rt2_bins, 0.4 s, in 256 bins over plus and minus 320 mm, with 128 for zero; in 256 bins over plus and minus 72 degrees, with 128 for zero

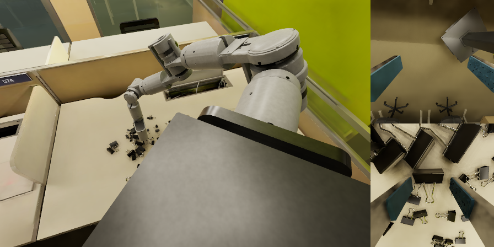R 485 -428 25, 0 0 -100, 72 -69 0, 54. L 414 411 400, -4 -5 -100, -66 -75 6, 94. Base. Head -63 52. Camera 28 -58 861, 29 -53 -80, -89 -45 -2

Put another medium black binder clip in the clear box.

0 128 128 125 128 128 129 177 128 128 128 128 128 128 0 128 128 128 128 128
